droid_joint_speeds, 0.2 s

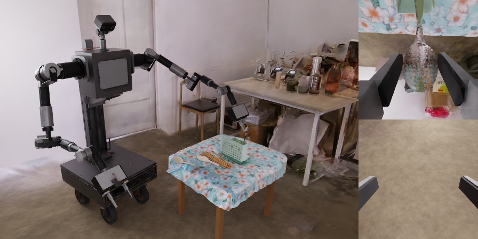R joints 109 -77 -87 -78 17 50 -7, 709 -422 124, 74 0 -67, -1 -100 0, 82. L joints -142 -60 149 -61 -43 51 154, 879 479 255, 56 -5 -83, 7 100 -2, 33. Torso joints 416. Base. Camera 1634 -1109 945, -60 72 -34, 77 64 0

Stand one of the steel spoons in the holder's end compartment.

[0.00, 0.00, 0.00, 0.00, 0.00, 0.00, 0.00, 0.00, 0.37, -0.27, 0.05, 0.52, 0.18, -0.52, 0.03, 0.67, 0.000, 0.000, 0.000, 0.00]
